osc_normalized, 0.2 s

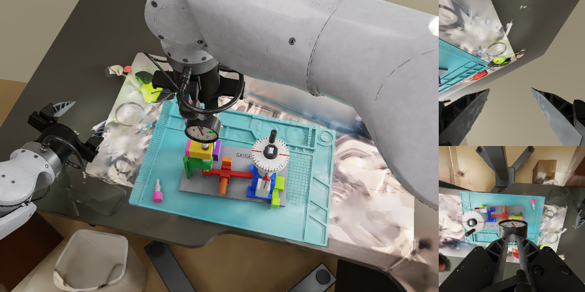R 413 123 281, 2 0 -100, 1 100 0, 11. L 450 382 173, 91 -12 -40, 29 86 41, 74. Camera 83 40 790, 47 7 -88, 16 -99 0

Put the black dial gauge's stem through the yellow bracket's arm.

[-0.002, 0.003, -0.020, 0.000, 0.000, 0.000, 1.00, 0.000, 0.000, 0.000, 0.000, 0.000, 0.000, -0.79]
